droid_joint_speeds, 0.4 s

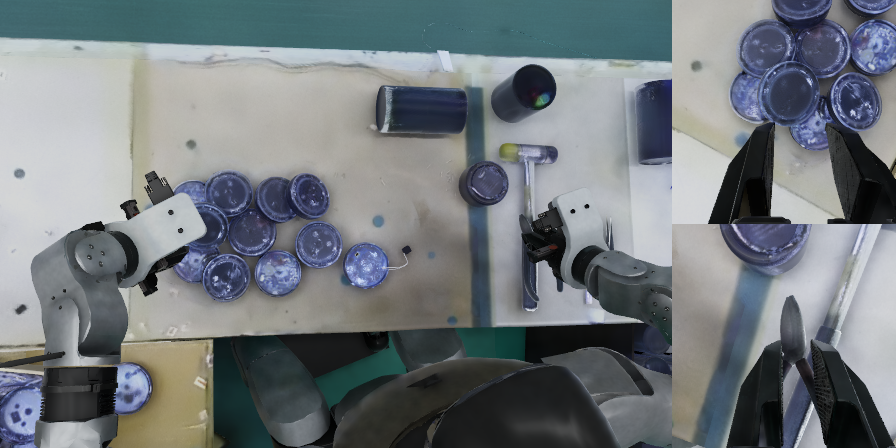R joints 51 -61 -37 -43 92 51 -20, 126 -260 66, 44 4 -90, -3 -100 -6, 14. L joints -64 81 -57 2 -34 22 -69, 280 176 123, 6 -49 -87, -99 -15 1, 28. Camera 212 137 863, 3 -18 -98, -35 -92 16

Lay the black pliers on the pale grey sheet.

[-0.06, 0.32, 0.19, 0.42, -0.11, -0.11, -0.10, 1.00, 0.00, 0.00, 0.00, 0.00, 0.00, 0.00, 0.00, 0.66]
